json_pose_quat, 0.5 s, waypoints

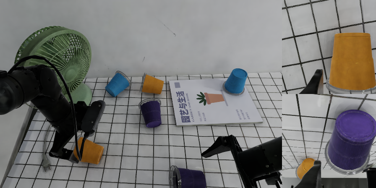R 196 -122 86, -3 71 -70, -100 -7 -3, 97. L 284 206 100, -2 -18 -98, -97 23 -3, 94. Camera 13 37 584, 67 2 -74, 0 -100 -3
{"right": {"position": [0.196, -0.122, 0.086], "rotation": [0.271, -0.680, 0.625, 0.273], "gripper": 0.097}, "left": {"position": [0.284, 0.206, 0.100], "rotation": [0.063, 0.616, -0.783, 0.066], "gripper": 0.094}}

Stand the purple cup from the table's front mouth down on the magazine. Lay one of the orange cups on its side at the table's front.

{"right": {"position": [0.208, -0.095, 0.061], "rotation": [0.291, -0.662, 0.626, 0.292], "gripper": 0.098}, "left": {"position": [0.285, 0.202, 0.059], "rotation": [0.049, 0.616, -0.781, 0.091], "gripper": 0.095}}
